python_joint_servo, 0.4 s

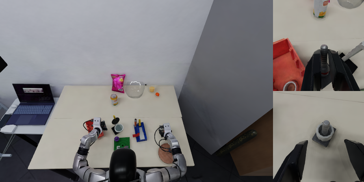R joints -29 -64 19 12 62 38 6, 370 -283 49, 74 15 -66, 18 -98 -1, 57. L joints -35 52 -1 -9 -80 56 25, 395 193 141, 85 -19 -49, -14 -98 14, 11. Camera -107 -39 1089, 65 -2 -76, -2 -100 2
right.servo_j([-0.507, -1.117, 0.323, 0.201, 1.090, 0.662, 0.109])
right.gripper.move(0.057)
left.servo_j([-0.615, 0.910, -0.016, -0.148, -1.397, 0.971, 0.440])
left.gripper.move(0.011)

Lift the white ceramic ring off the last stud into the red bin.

right.gripper.move(0.058)
left.servo_j([-0.778, 1.059, -0.062, 0.087, -1.321, 1.053, 0.252])
left.gripper.move(0.000)
